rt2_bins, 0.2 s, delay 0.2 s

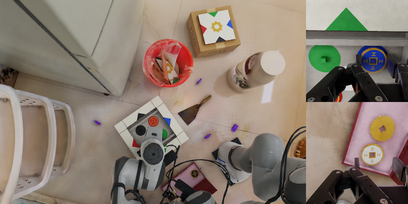R -5 74 55, 0 0 -100, -91 -42 0, 56. L 279 52 92, 1 0 -100, -11 99 -1, 44. Camera 373 42 1100, 8 -11 -99, -49 -87 5

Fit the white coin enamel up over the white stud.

0 129 128 123 128 128 128 92 128 128 128 129 128 128 245
